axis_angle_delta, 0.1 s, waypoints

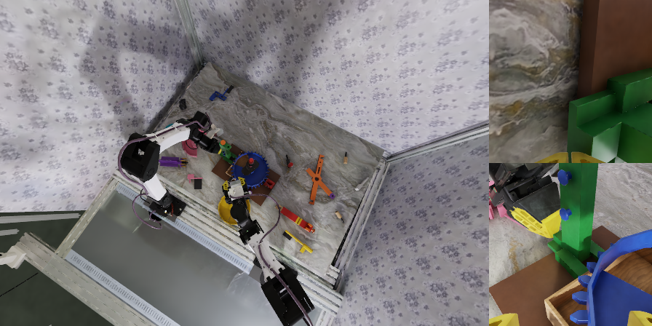R 235 52 120, 65 69 -33, 73 -69 0, 49. L 338 204 28, 7 -66 -75, 1 -75 66, 0. Camera 168 -44 942, 20 11 -97, 50 -87 0

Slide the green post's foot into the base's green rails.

right position: 0.0 0.0 0.0; rotation: -0.42 0.07 0.90 0.3; gripper: 4.9
left position: 0.4 -0.2 0.4; rotation: 0.17 -0.98 -0.02 3.1
